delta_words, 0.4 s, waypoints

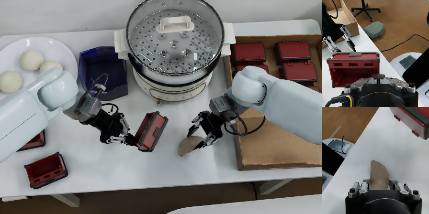R 99 1055 330, -45 86 -24, -45 1 89, 45. L -66 964 290, 62 74 -26, -43 4 -90, 3. Camera 1094, 0 92 39, 100 0 0

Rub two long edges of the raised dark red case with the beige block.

R up 118 away 3 tipnear 1 cw 4 tipleft 5 close 45 L right 0 close 3
